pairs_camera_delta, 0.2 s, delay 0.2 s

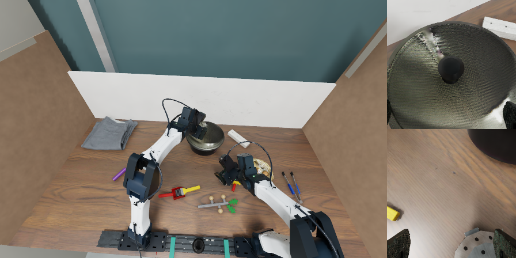R 140 219 820, -53 7 84, 72 -48 50, 64. L 28 -2 879, 42 -1 91, 82 43 -38, 87. Camera 882, 2 -67 -74

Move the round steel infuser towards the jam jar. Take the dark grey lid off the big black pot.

R: position x=+43 y=+9 z=-5 rotation rx=-2.0 ry=+6.7 rz=+1.7 grip=-1 | L: position x=+25 y=-12 z=+10 rotation rx=+0.6 ry=-3.5 rz=-3.4 grip=-1
